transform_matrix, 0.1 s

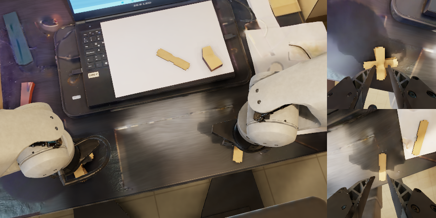R 232 -169 46, 0 -1 -100, -39 -92 0, 36. L 275 206 26, 1 1 -100, 23 -97 0, 36. Camera 102 39 817, 31 -7 -95, -23 -97 0
right matrix: 0.919 -0.393 0.000 0.232 -0.393 -0.919 -0.006 -0.169 0.003 0.005 -1.000 0.046; gripper: 0.036
left matrix: 0.974 0.228 0.007 0.275 0.228 -0.974 0.006 0.206 0.008 -0.004 -1.000 0.026; gripper: 0.036

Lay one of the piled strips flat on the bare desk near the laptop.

right matrix: 0.919 -0.393 -0.003 0.227 -0.393 -0.919 -0.005 -0.168 -0.001 0.006 -1.000 0.045
left matrix: 0.974 0.228 0.005 0.274 0.228 -0.974 0.004 0.206 0.006 -0.003 -1.000 0.024
